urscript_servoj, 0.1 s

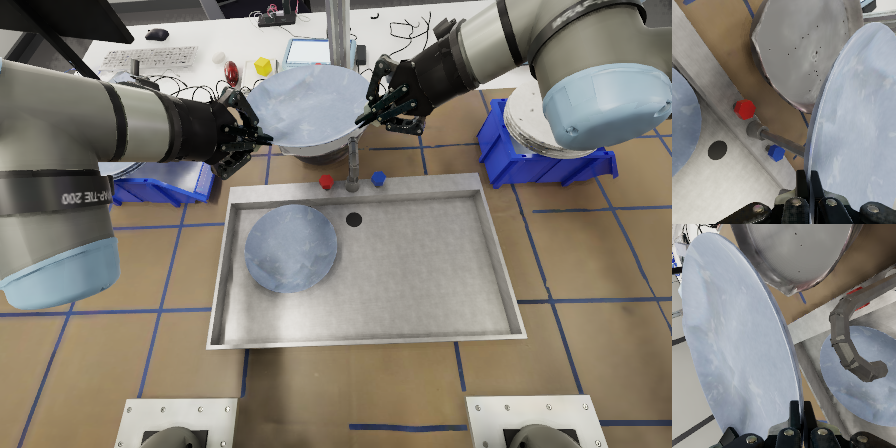R joints 90 -82 96 -113 -42 32, 571 -44 346, 11 74 -66, -44 -56 -71, 5. L joints -90 -82 -115 -38 62 -64, 538 123 348, 51 -47 -72, 62 -38 69, 5. Camera 227 -10 687, 41 4 -91, -2 -100 -6
servoj([1.5627, -1.4302, 1.6689, -1.9800, -0.7253, 0.5664]) # right
rq_move(242) # right
servoj([-1.5633, -1.4322, -2.0103, -0.6547, 1.0865, -1.1096]) # left
rq_move(242) # left

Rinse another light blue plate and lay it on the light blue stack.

rq_move(246) # right
servoj([-1.5635, -1.4341, -2.0083, -0.6546, 1.0866, -1.1097]) # left
rq_move(254) # left
